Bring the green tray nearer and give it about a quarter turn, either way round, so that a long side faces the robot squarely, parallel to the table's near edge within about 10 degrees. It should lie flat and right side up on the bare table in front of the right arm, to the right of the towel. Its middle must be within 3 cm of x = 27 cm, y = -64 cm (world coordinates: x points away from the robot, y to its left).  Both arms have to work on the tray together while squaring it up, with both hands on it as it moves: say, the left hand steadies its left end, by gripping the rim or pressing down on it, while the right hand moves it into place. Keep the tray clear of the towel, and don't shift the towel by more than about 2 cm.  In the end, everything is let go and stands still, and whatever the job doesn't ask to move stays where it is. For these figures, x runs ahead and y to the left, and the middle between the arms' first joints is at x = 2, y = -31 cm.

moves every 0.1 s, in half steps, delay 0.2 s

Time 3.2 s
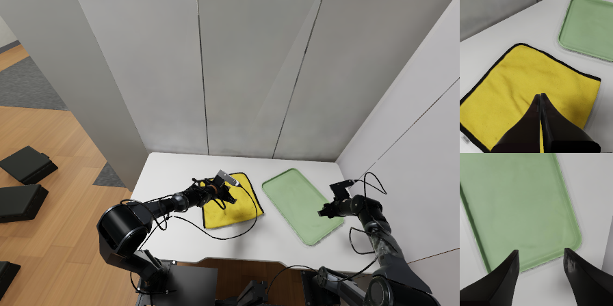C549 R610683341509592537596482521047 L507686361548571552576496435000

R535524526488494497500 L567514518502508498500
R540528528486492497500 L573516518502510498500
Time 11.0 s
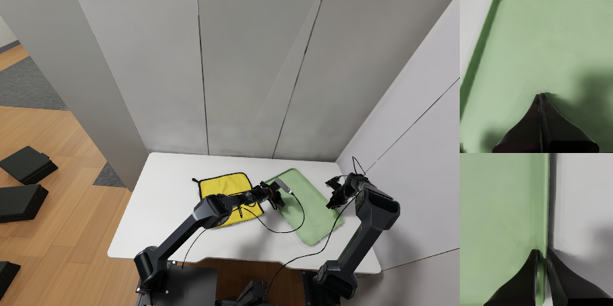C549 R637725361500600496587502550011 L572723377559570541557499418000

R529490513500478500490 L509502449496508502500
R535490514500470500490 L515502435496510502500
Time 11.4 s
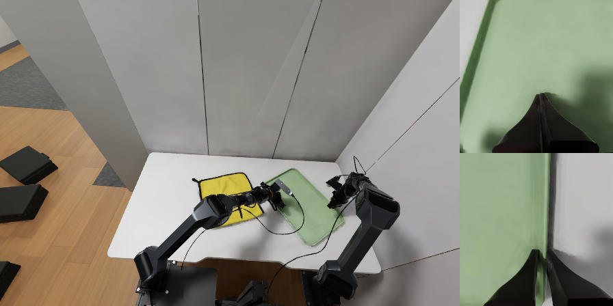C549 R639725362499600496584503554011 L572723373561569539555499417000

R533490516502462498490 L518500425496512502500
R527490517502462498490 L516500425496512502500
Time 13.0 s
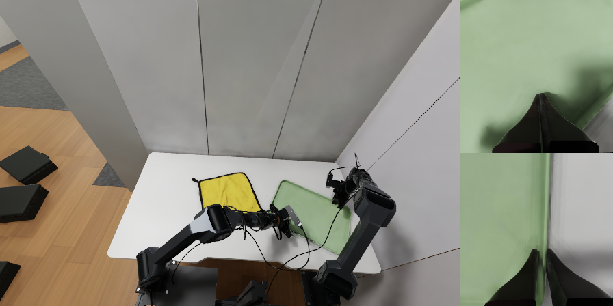C549 R641725368500600497544503590010 L577723339567569526537499407000

R500500500500500500490 L500500500500500500500
R504498500 L502500508
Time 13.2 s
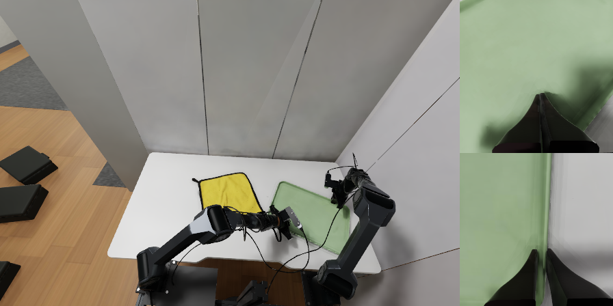C549 R639725368500600497540502592010 L577723336568569525535499406000

L499500512
L499500512
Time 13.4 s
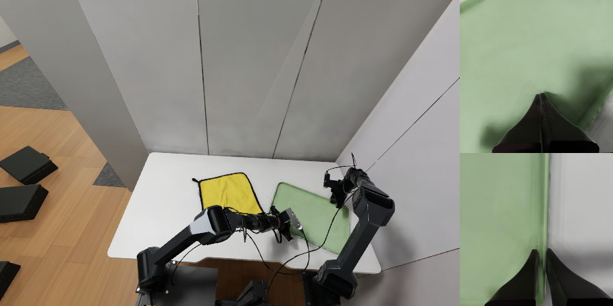C549 R639725368500600497542502591010 L578723337568569525535500406000

L499502510
L496500508
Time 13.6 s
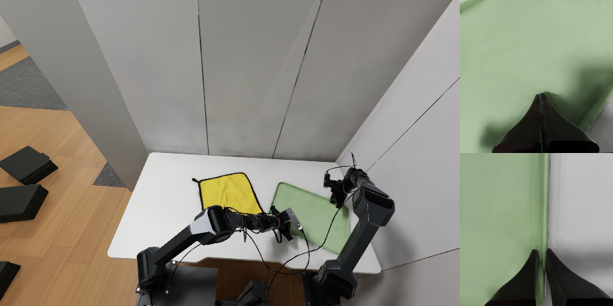C549 R639725368500600497542502591010 L578723337569568525535500406000

L494500508
L494500508
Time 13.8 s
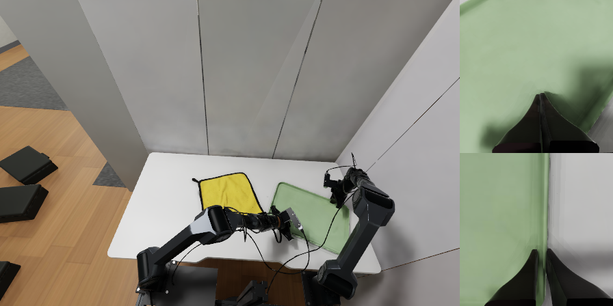C549 R639725368500600497542502591010 L578723337569568525534500406000

L494500508
L494500508
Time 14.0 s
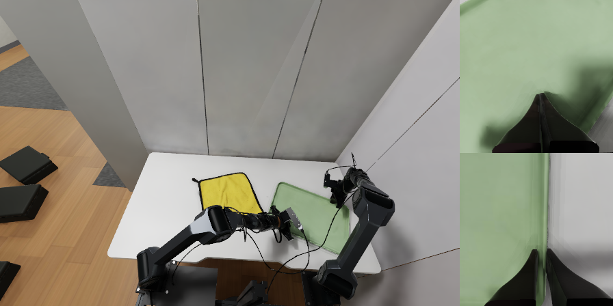C549 R639725368500600497542502591010 L578723337569568525534500406000

L494500506
L496500506
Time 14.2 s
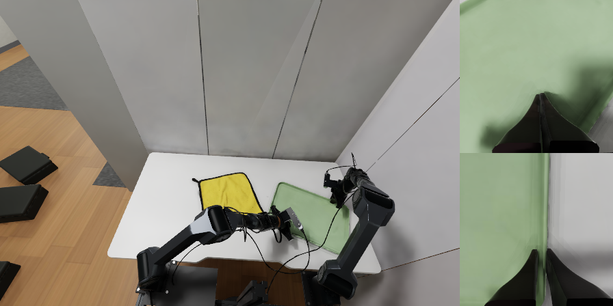C549 R639725368500600497542502591010 L578723337568569525535499406000

L496500506
L498500506
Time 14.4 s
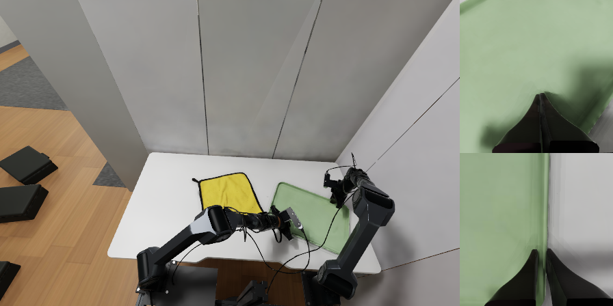C549 R639725368500600497542502591010 L578723337568569525535499406000

L498498504
hold
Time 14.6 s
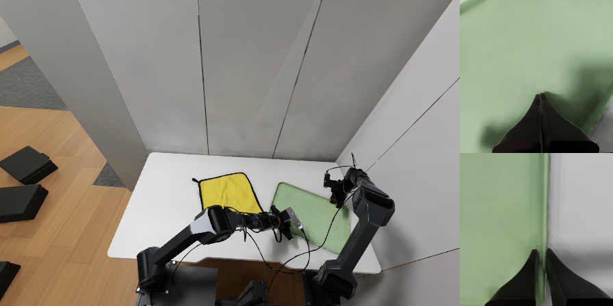C549 R639725368500600497542502591010 L578723338568569525535499406000

hold
hold
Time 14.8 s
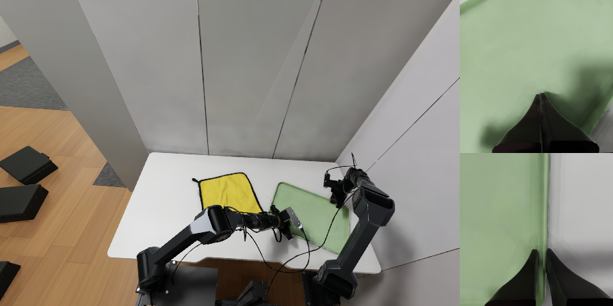C549 R639725368500600497542502591010 L578723338568569525535499406000

R502494500500496500490 L502498494
R500490500500492500490 L503498486500502500500
R498490500500486500490 L506498470498504500500
R494490500500480500490 L512498453498508500500
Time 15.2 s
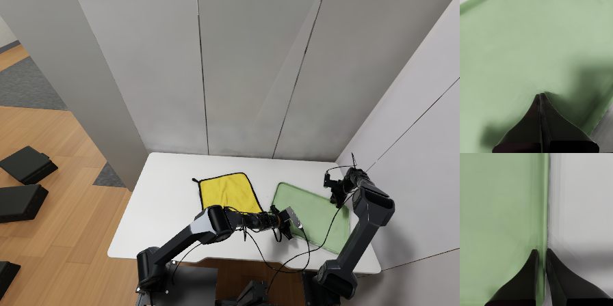C549 R639725368500600498542502591010 L578723338568569525535499406000

R490490499500474500490 L511498439498510500500
R484490499500470498490 L512498429498512500500
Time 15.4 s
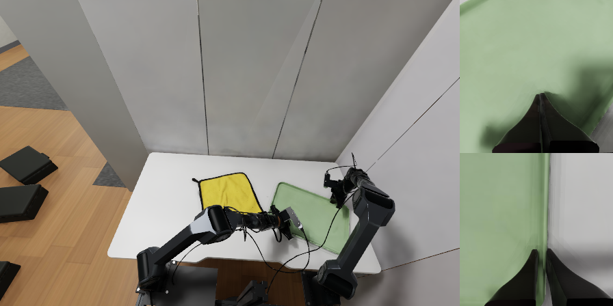C549 R639725368500600498541502591010 L578723338568569525536499407000

R476490497500468498490 L510500421498514502500
R470492498500468498490 L508500419498514502500
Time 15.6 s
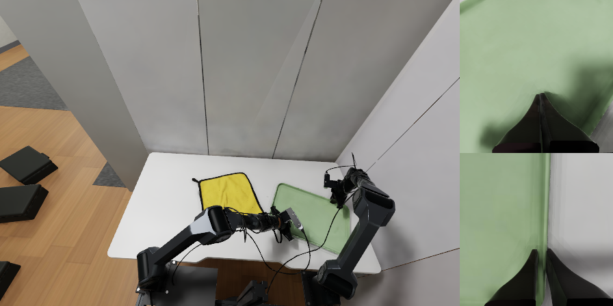C549 R639725368500600498534502594010 L578723334568569523534498406000

R462492498500470498490 L504500422500514500500
R460492498500472500490 L502500426500514500500
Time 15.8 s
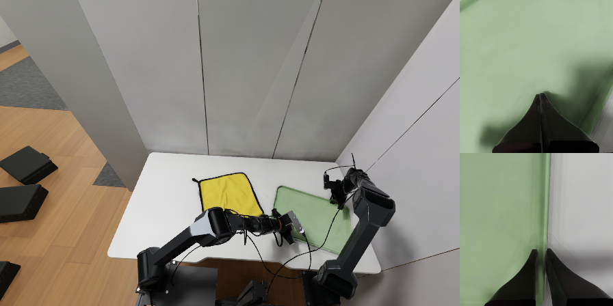C549 R637725367500600498528502596010 L578723330568570521531498405000

R462492498500476500490 L503500436500512500500
R464492498500480500490 L503500442500512498500
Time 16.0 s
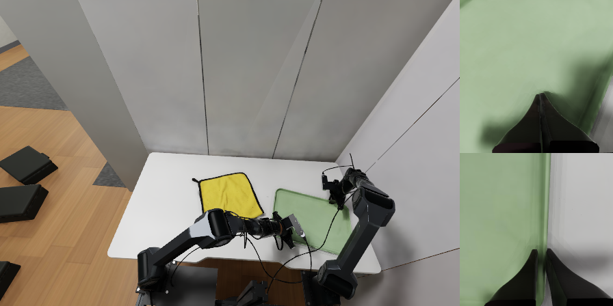C549 R636725367500600498523502597010 L578723327568570520529499404000

R466492498500482500490 L501500448500510498500
R466494498500484500490 L501500452500508498500
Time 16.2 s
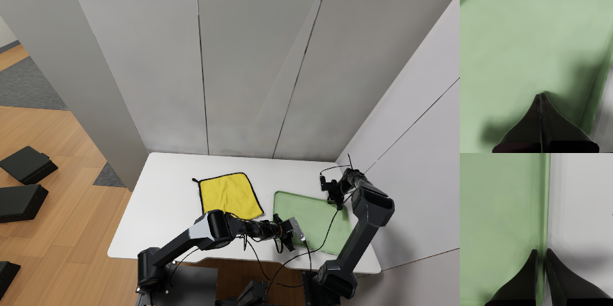C549 R634725367500600498519502598010 L578723324569570519528498404000

R468494498498484500490 L501502452500508498500
R466492498498484500490 L502502454500510498500
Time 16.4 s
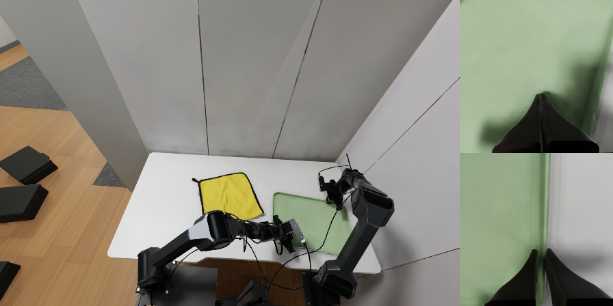C549 R632725367500600499516501599010 L578723322569570518527498404000

R466494496498484500490 L501502452500510498500
R468494496498488500490 L502502456500508500500
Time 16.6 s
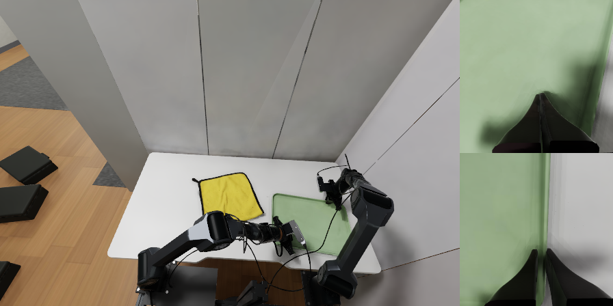C549 R631725367500600499513501599010 L577723321569570517526498403000

R474494495498490500490 L502500462502508500500
R478494495498492500490 L502502468500506500500
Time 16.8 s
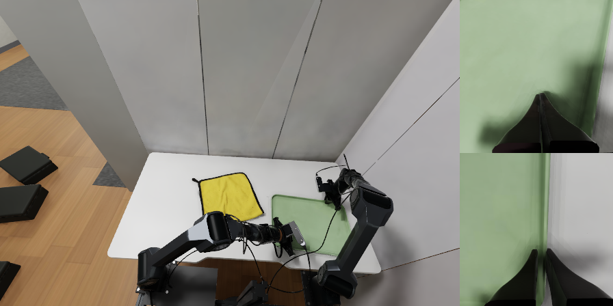C549 R630725367500600499511501599010 L577723320570570517525498403000

R482494495498494500490 L502502470
R482494495 L503502472
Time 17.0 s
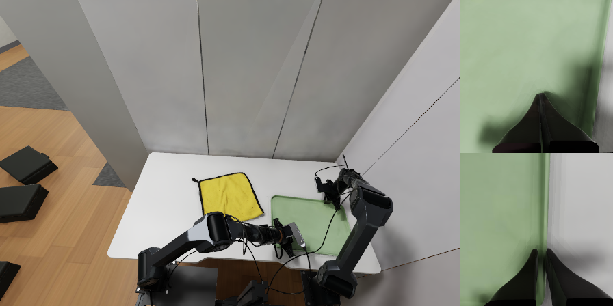C549 R630725367500600499511501599010 L577723320570570517525499403000

R482494495 L503502472
R484494497 L503502472
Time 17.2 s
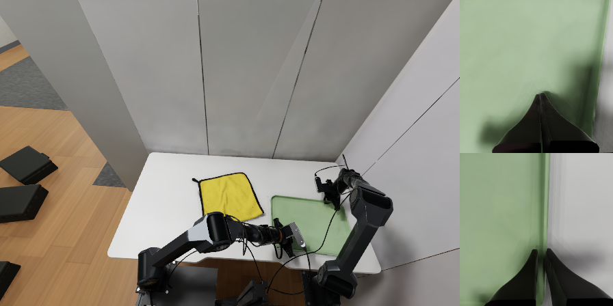C549 R629725367501600499510501599010 L577723319570570517525498403000

R490496497 L503502474
R494496496 L503502478
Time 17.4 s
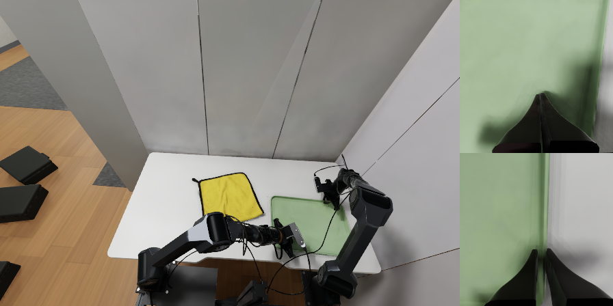C549 R629724367501600499509501600010 L577723319570570516525498403000

R498496496 L503502482
R500498496 L501502484
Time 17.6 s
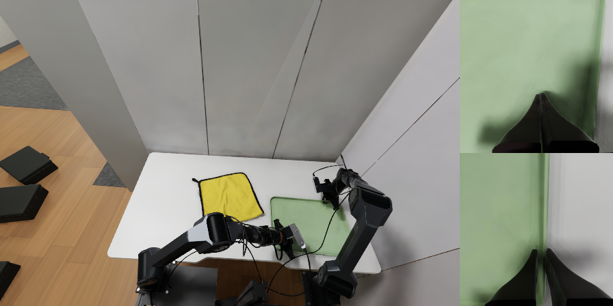C549 R628724367501600499508501600010 L577723318570570516524498403000

R500498496 L501502482
R500498496 L501502482
L501502484
L503502482
L501502482
L501502484
L501502482
L503480484
L505458484
R500500498500500500527 L499430484
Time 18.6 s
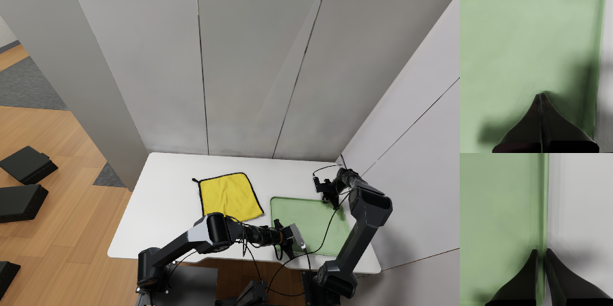C549 R628724367501600499508501600010 L577723318569571516524498403000

R502500502502500500527 L495404488
R504502506504502500521 L506404492501502490500
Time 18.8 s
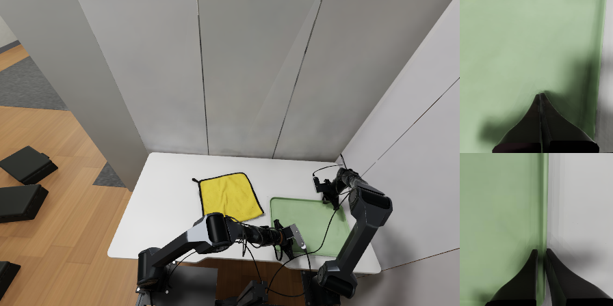C549 R627724366500600498507502600015 L575723317566573515524498403000

R504486506 L499392490503502486500
R502466506506504498500 L485388489503502484500
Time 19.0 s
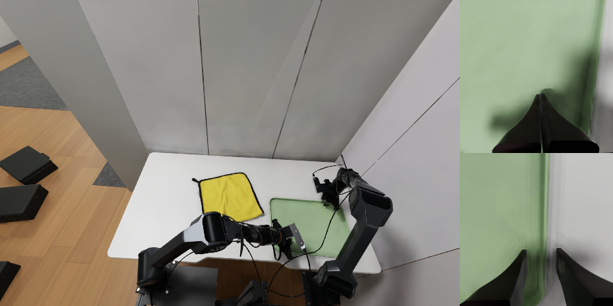C549 R627723366500600498506502600035 L573717317565575516525499403000

R502444506508502498500 L475398487501502486500
R502434506508502498500 L479410489501502484500
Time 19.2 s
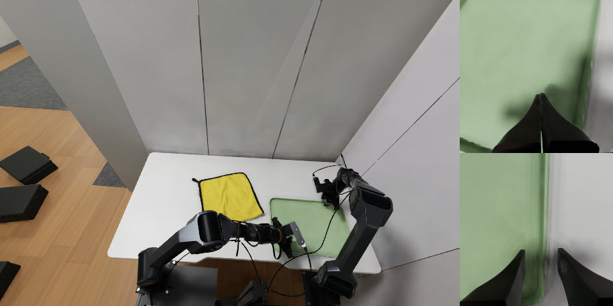C549 R628720366501600499506501600036 L570713317565575516525499403000

R502438504506504498500 L487424491501502486500
R502446504506502498500 L493432490501504486500
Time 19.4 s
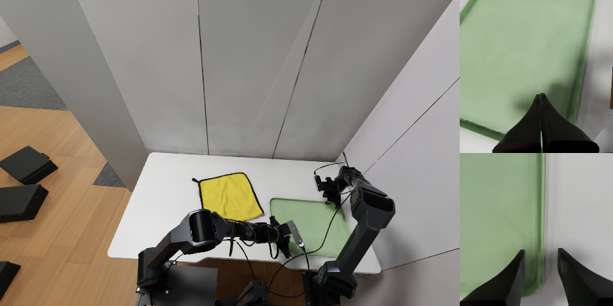C549 R628715366502600501507499600036 L566709316565575516525499403000

R504454508506502498500 L500436492503504484500
R505460510506502498500 L504440494501504484500
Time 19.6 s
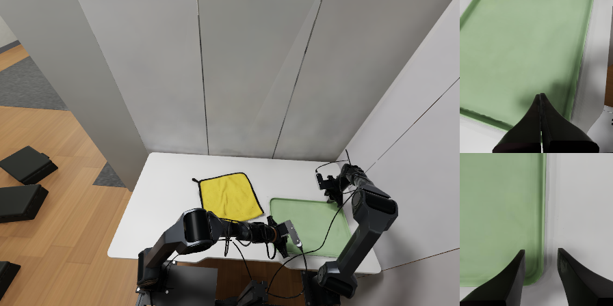C549 R627712366502600501507499600036 L565708315564575516525499403000

R505466512506504498500 L510444493501504484500
R505472512506504498500 L514444493501504482500
